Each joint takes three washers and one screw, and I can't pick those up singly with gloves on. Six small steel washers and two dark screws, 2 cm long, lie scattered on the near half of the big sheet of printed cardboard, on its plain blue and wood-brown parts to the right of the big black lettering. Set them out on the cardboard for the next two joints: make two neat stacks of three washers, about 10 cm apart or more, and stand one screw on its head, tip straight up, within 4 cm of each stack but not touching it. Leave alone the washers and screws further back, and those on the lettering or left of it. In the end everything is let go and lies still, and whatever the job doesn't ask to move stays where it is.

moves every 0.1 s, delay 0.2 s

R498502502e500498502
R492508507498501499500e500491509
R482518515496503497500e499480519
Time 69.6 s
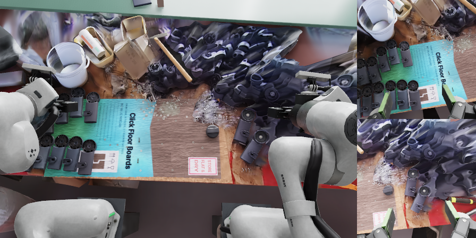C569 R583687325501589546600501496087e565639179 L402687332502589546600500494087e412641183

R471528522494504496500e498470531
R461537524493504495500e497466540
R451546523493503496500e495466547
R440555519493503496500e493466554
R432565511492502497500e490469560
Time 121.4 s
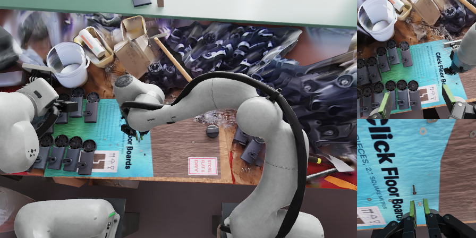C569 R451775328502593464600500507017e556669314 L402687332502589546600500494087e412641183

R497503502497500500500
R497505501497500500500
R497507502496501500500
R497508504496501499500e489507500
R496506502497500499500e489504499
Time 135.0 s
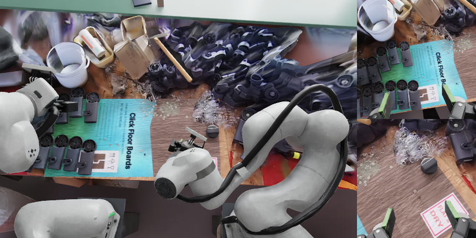C569 R511748313526579555590500457087e605690309 L402687332502589546600500494087e412641183

hold
hold
hold
hold
hold
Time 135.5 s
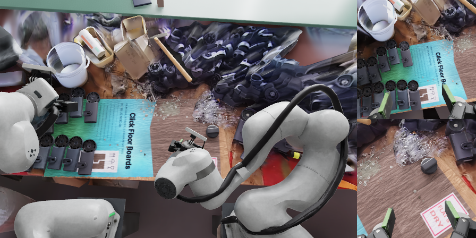C569 R511748313526579555590500457087e605690309 L402687332502589546600500494087e412641183

hold
hold
hold
hold
hold
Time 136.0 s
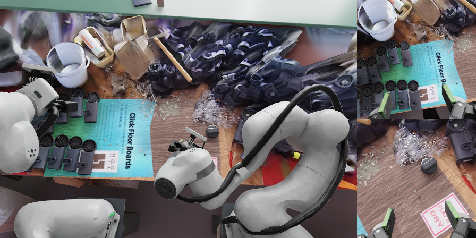C569 R511748313526579555590500457087e605690309 L402687332502589546600500494087e412641183

done
